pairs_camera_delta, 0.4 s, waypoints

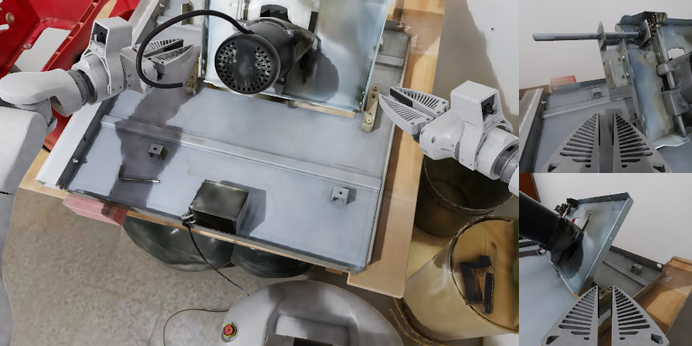R 247 -142 751, -48 -51 71, 83 -52 19, 21. L -160 -262 833, 58 -47 67, 79 52 -32, 22. Camera 827, -9 -43 -90

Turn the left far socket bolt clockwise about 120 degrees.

R: position x=-6 y=-26 z=+14 rotation rx=+0.2 ry=-3.1 rz=-6.9 grip=+2 | L: position x=+29 y=-1 z=+12 rotation rx=-0.8 ry=-2.7 rz=-5.8 grip=+1
